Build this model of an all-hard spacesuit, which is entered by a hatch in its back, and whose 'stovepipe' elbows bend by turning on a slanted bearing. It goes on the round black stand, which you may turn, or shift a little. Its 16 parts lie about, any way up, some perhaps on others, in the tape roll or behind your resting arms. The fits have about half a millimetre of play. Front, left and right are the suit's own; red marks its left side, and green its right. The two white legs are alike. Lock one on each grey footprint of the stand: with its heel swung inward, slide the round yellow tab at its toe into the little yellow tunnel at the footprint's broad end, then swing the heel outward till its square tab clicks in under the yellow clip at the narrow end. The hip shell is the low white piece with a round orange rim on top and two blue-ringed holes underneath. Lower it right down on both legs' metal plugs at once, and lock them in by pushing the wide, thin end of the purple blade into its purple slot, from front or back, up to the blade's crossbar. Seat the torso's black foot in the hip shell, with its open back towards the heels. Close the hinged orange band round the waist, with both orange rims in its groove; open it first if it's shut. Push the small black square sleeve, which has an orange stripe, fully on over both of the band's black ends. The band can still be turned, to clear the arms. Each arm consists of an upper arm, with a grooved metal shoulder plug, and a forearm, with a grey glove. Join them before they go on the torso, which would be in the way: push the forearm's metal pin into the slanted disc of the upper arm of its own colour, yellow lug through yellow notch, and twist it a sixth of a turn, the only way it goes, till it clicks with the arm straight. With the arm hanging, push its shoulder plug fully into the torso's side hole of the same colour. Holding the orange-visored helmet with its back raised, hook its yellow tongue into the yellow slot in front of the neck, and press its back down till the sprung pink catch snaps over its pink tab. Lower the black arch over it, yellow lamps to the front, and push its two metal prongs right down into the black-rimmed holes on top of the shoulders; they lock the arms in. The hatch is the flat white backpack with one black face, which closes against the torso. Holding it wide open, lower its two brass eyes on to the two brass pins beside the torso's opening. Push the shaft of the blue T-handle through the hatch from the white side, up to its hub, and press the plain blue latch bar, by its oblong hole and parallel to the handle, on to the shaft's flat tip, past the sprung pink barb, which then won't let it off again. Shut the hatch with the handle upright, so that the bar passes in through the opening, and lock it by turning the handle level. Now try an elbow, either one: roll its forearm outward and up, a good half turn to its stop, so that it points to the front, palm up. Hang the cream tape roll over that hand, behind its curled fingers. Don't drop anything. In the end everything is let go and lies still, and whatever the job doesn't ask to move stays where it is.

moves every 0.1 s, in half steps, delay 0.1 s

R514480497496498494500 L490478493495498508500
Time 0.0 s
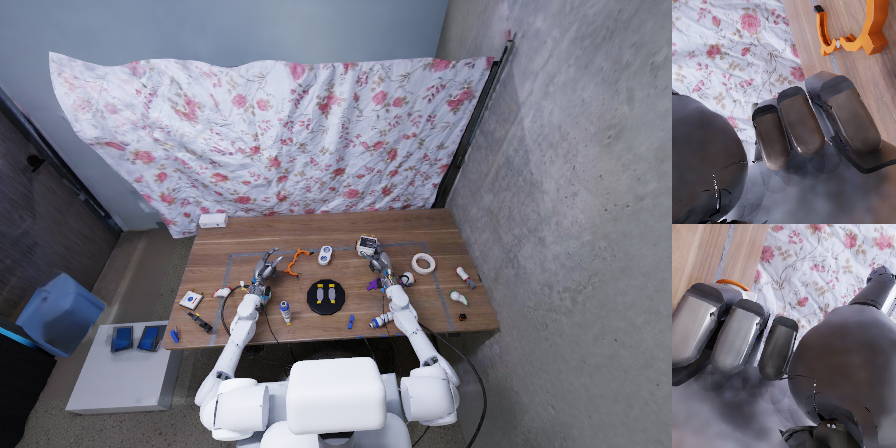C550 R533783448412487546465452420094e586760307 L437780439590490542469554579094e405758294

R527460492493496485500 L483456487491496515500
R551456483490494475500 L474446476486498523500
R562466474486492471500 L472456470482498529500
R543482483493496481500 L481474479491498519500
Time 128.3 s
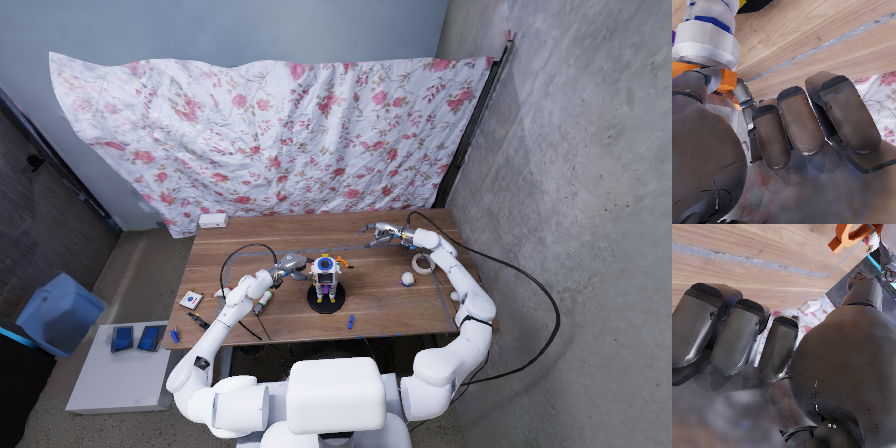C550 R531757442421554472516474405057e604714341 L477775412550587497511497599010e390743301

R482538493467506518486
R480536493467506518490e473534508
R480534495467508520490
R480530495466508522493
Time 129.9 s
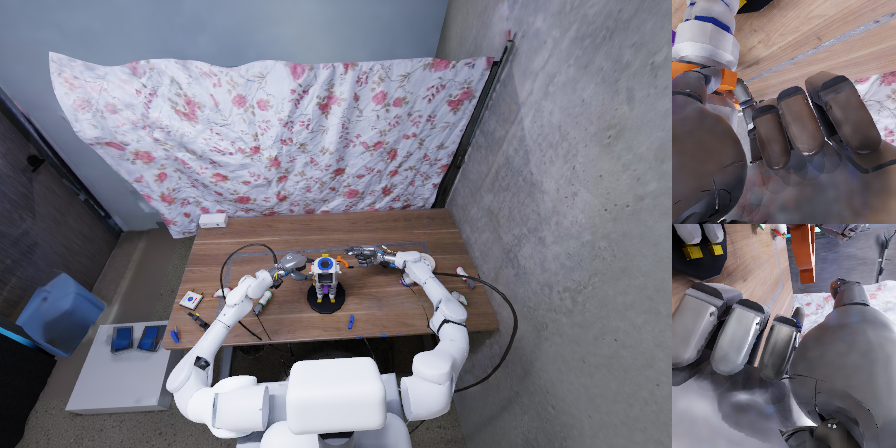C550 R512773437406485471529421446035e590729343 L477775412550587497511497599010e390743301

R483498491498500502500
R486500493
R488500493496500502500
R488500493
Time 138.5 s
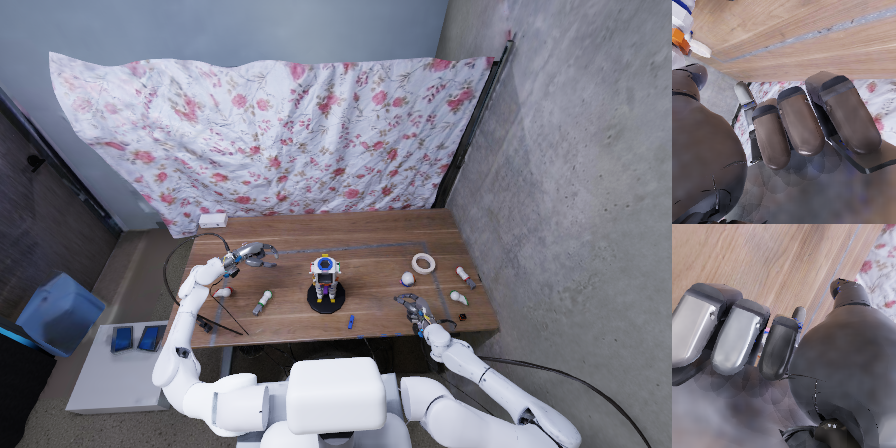C550 R569784388424542550437435458035e626712263 L436759418567574488506510599028e384733304

R575512489495508480500
R573514487495508482500
R575514489495508480500
R577516487495508480500
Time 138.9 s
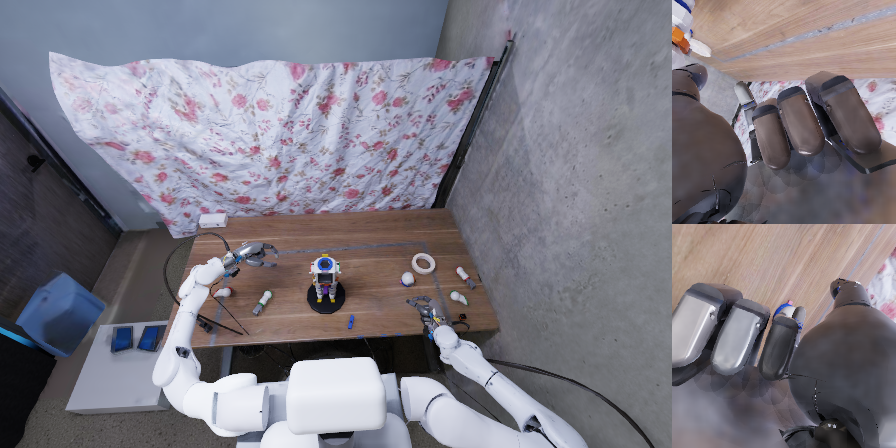C550 R583787385433553552426444463035e626709259 L436759418567574488506510599028e384733305

R577514487495508480500
R577516487495508480500
R575516487495508480500e497500486
R575516487495508480500e497502488
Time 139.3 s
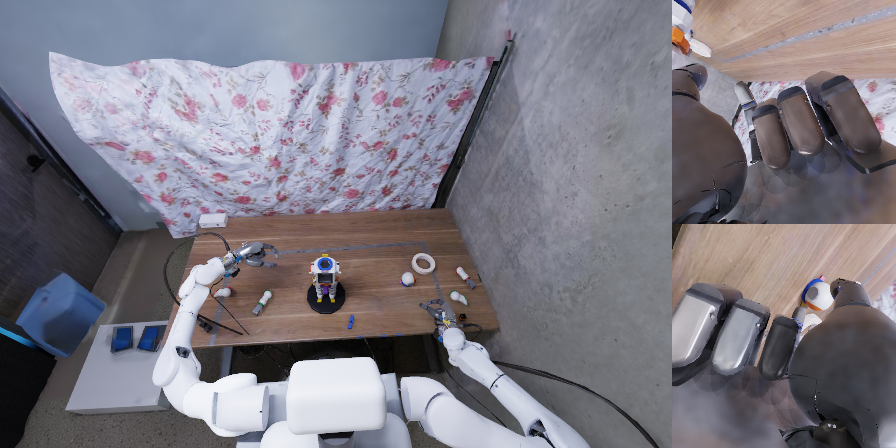C550 R597790383445564553417454468035e626708256 L436759418567574488506510599028e384733305

R575514489495508480500
R575512491496508478500
R575516487496508478500
R571516487495506480500
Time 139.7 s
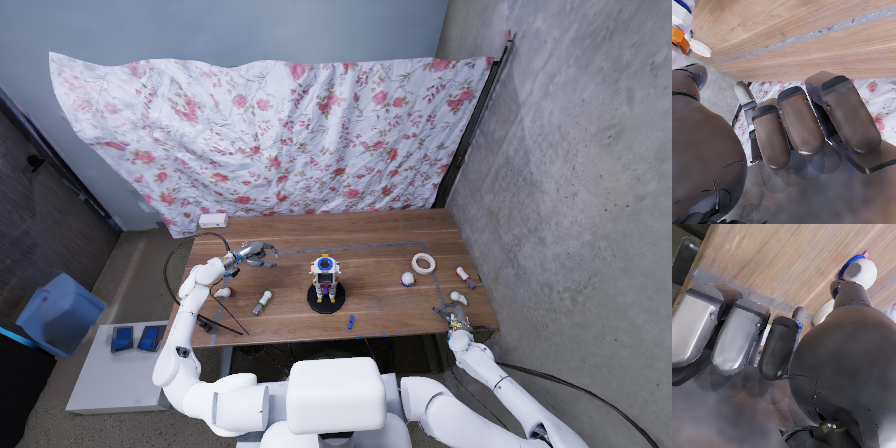C550 R612793380458573554409467474035e626707255 L436759418567574488506510599028e384733305

R573518487494508478500
R575518487494508476500
R569516489496506478500
R569524489496508478500e499512508
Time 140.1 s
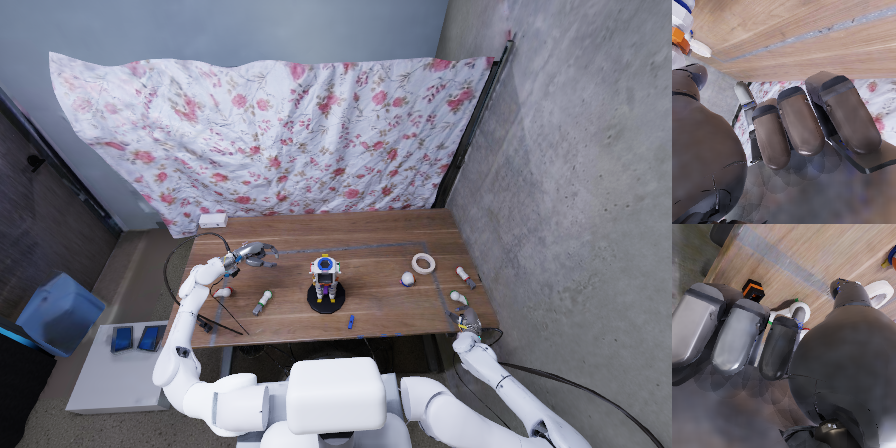C550 R626796378473580553404481480035e626707256 L436759418567574488506510599028e384733305

R567528489494508478500e499518512
R555524494495506482500
R540514501497504488500
R528520502499504492500
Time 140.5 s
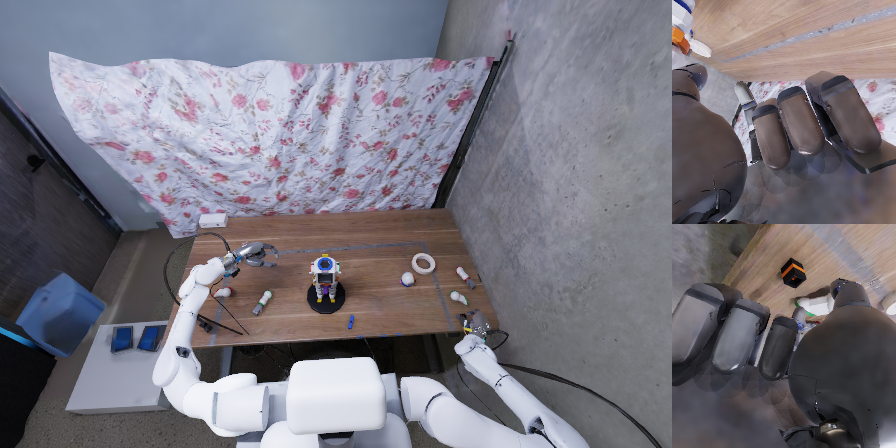C550 R637801376486585551401493484035e626709259 L436759418567574488506510599028e384733305

R520524505499502492500
R514524505
R512518507500502496500e494526504
R512514507e492530499
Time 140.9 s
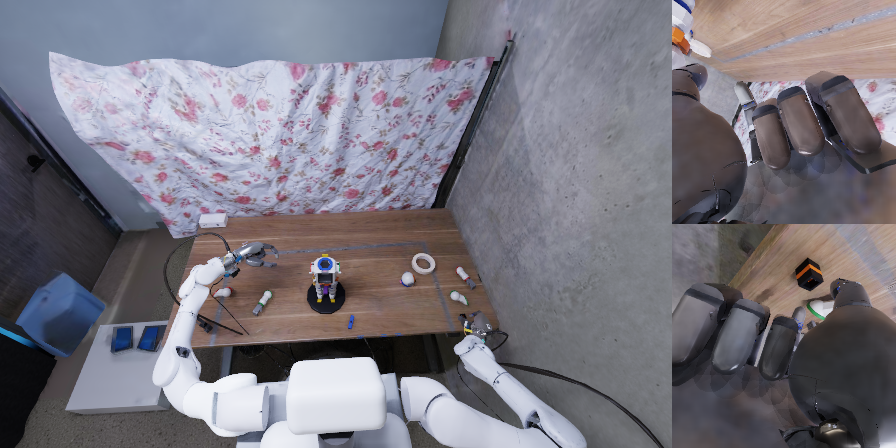C550 R641805377491586550401498485035e626711261 L436759418567574488506510599028e384733305

R508514505500502498500
R510510505
R512510505500502496500
R512510507e494522502
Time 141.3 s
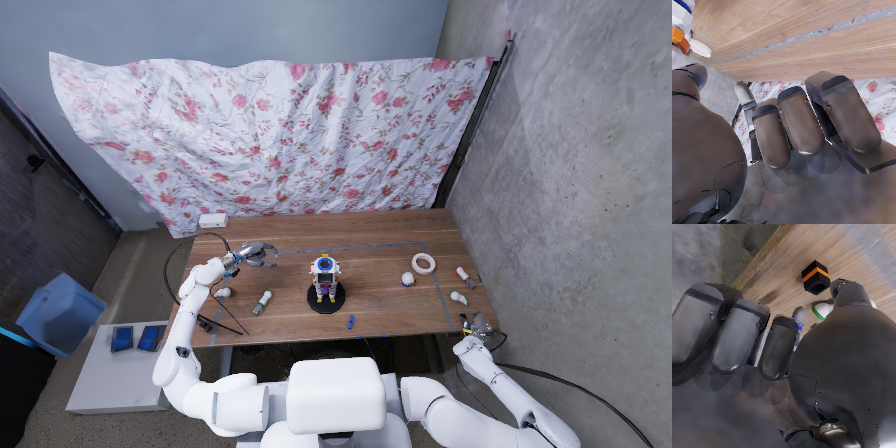C550 R642808377493586550401499487035e625714262 L436759418567574488506510599028e384733305

R506506506e494518498
R504502502
hold
hold
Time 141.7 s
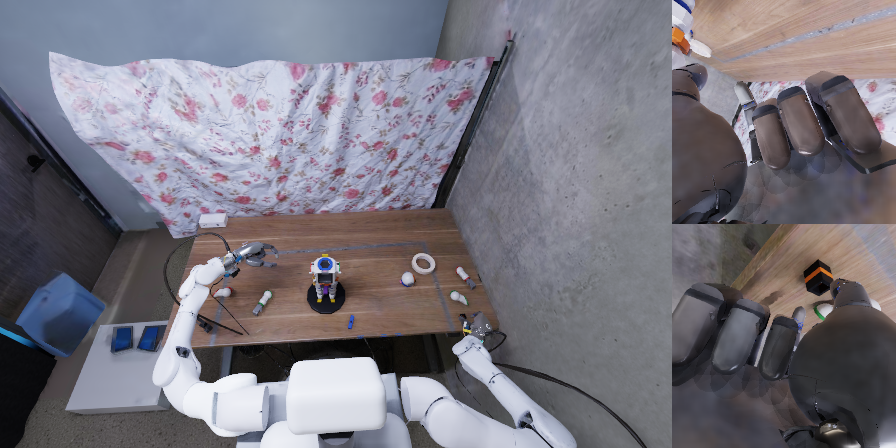C550 R643809377493586550401500487035e625717262 L436759418567574488506510599028e384733305

hold
R502516506
R501528512
R499528512
R499520512e491528507
R499518510e490532503
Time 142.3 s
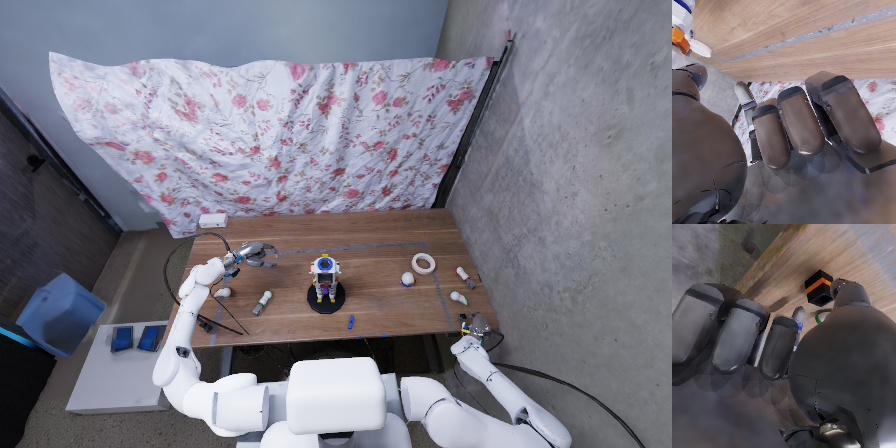C550 R643814379493586550401500486035e624720265 L436759418567574488506510599028e384733305

R497518508
R500514506
R500510506
R500510506
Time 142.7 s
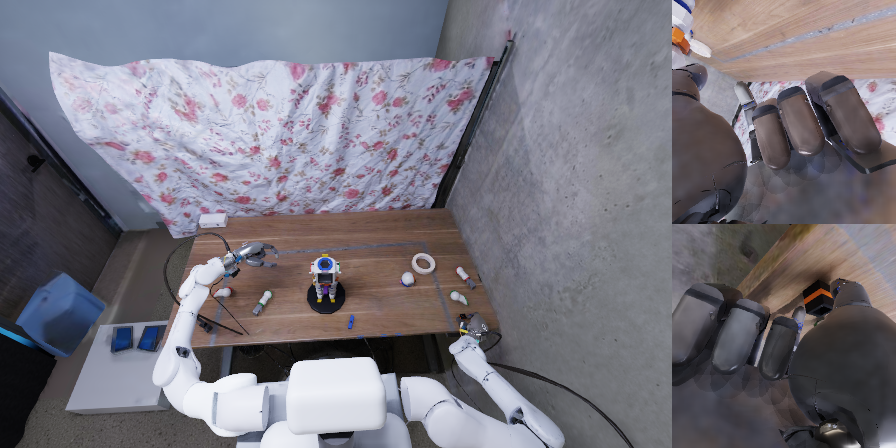C550 R643817380493586550401499487035e623724265 L436759418567574488506510599028e384733305

R499506510500500498489e492522499
R499502512500500498489e490522499
R497500508500502502487
R500498506500500500491
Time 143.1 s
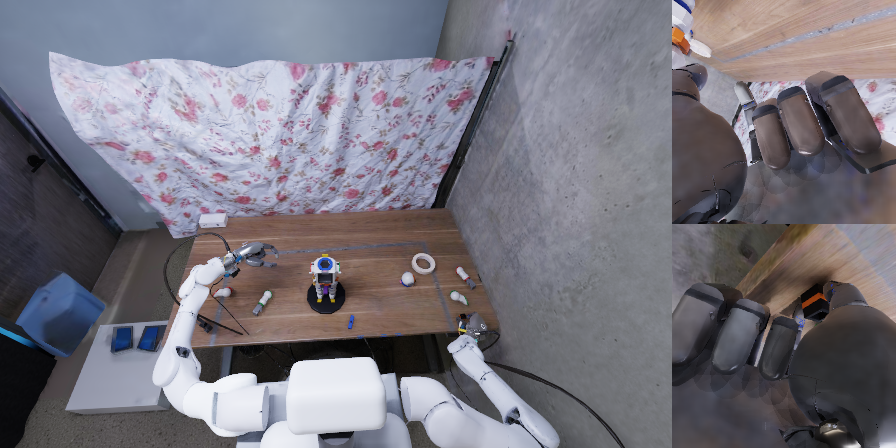C550 R643818381494587550401500487020e622726265 L436759418567574488506510599029e384733305

R500498504502500500483
R500498502502500500483
R500498502500500500483
R502498502
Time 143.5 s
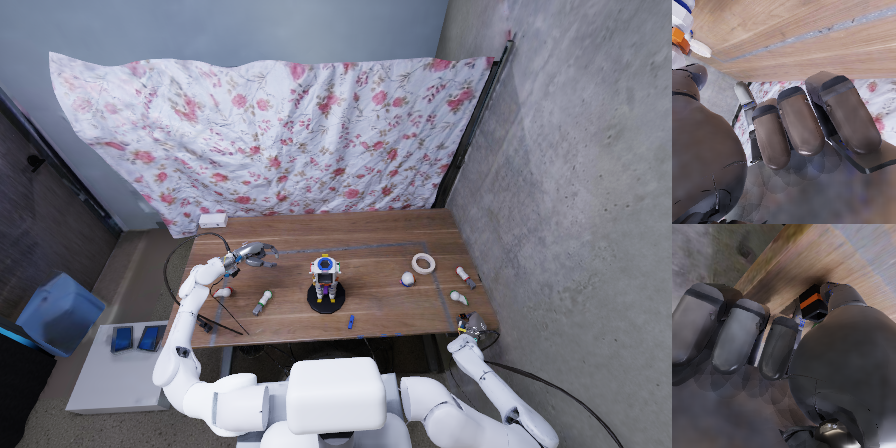C550 R643818382494586550401500487019e622726265 L436759418567574488506510599029e384733305

hold
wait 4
R485476491504498502490
R469452482508494505490
R451452479514490505490
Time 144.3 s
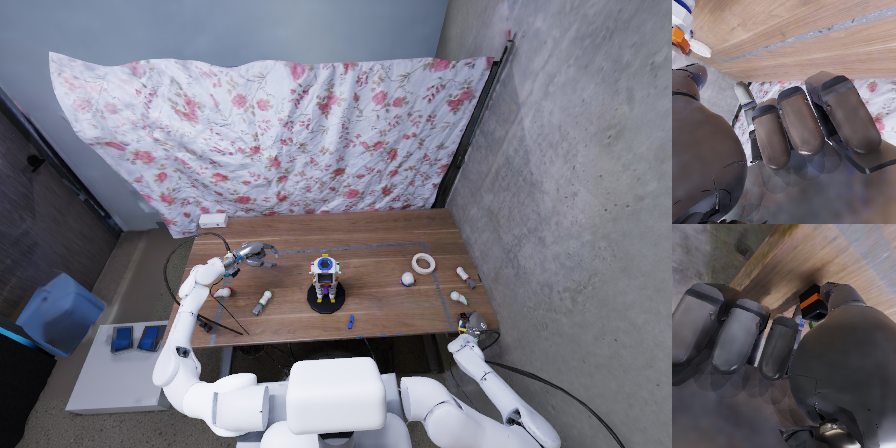C550 R640813381491585552401499485019e622724262 L436759418567574488506510599029e384733305

R441466476516486507490
R436476472513486509490
R434480473514484507490e484496445
R429484477516484505490e481502451
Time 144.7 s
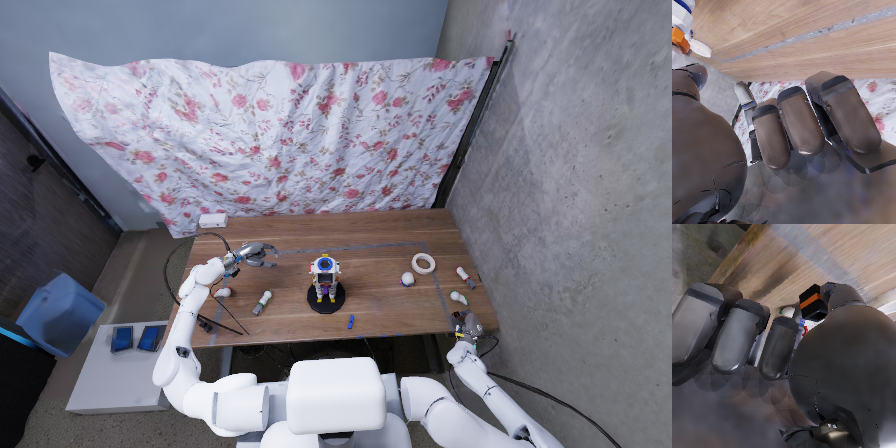C550 R628805379482577561404498474019e621721253 L436759418567574488506510599029e384733305

R429490477516484507490
R455498481508490505490
R455500483508488503490
R439492486514482501490
